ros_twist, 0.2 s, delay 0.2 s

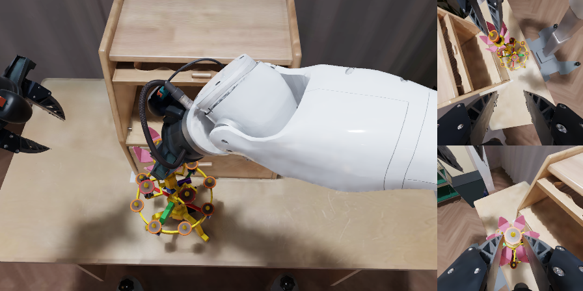R 394 48 361, 30 53 -80, 87 -50 -1, 34. L 394 220 419, 17 -30 -94, -88 39 -28, 50. Camera 94 -45 861, 52 -1 -85, -1 -100 0

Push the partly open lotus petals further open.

right_twist: {linear: {x: -0.005, y: -0.007, z: -0.023}, angular: {x: -0.02, y: 0.00, z: 0.00}}
right_gripper: {position: 0.000}
left_twist: {linear: {x: 0.000, y: 0.000, z: 0.000}, angular: {x: 0.00, y: 0.00, z: 0.00}}
left_gripper: {position: 0.050}
